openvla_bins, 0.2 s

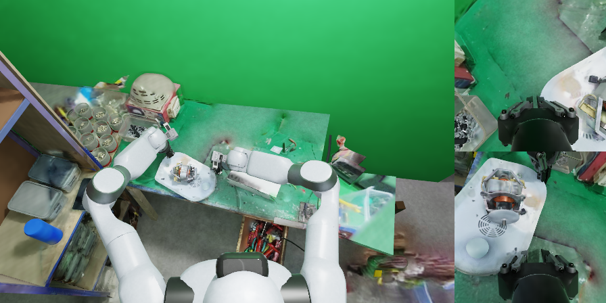R -79 69 1399, -43 11 90, 17 -96 20, 30. L -276 7 1427, 8 20 98, 54 82 -21, 9. Camera 1282, 1 -48 -88

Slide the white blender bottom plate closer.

129 133 125 128 128 128 85 129 140 121 127 128 128 29
